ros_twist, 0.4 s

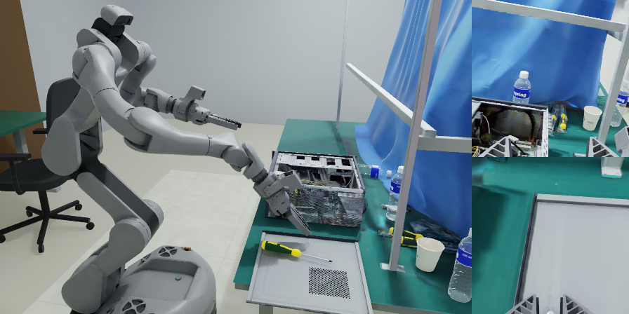R 718 -181 55, 64 4 -76, 6 -100 0, 16. L 441 7 356, 97 -8 -25, -4 -99 16, 58. Base. Camera 665 -1263 703, -16 93 -34, 99 17 0

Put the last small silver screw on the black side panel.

right_twist: {linear: {x: 0.003, y: -0.001, z: 0.005}, angular: {x: 0.00, y: 0.00, z: 0.00}}
right_gripper: {position: 0.018}
left_twist: {linear: {x: 0.000, y: 0.000, z: 0.000}, angular: {x: 0.00, y: 0.00, z: 0.00}}
left_gripper: {position: 0.060}
cmd_vel: {linear: {x: 0.000, y: 0.000}, angular: {z: 0.000}}
